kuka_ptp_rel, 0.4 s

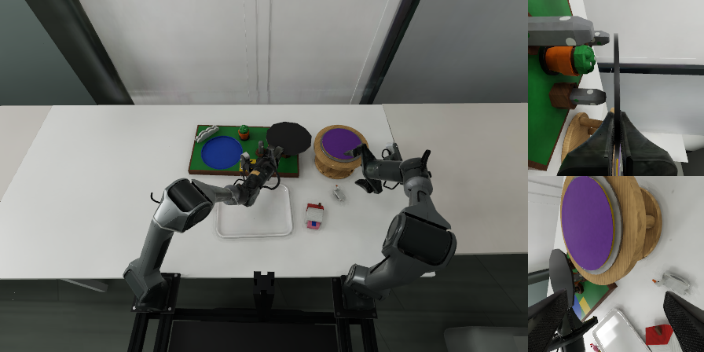R joints -24 88 -52 52 50 -2, 349 -316 158, 55 39 -74, -60 -42 -68, 100. L joints -46 126 -66 -19 -51 -85, 441 -75 123, 85 -51 -11, 10 -5 99, 5. Camera -137 -21 907, 52 0 -86, 0 -100 0

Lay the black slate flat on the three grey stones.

L: PTP_REL {A1 2.15, A2 -0.27, A3 2.32, A4 -1.33, A5 -0.64, A6 0.62}
L: GRIP(0.0)
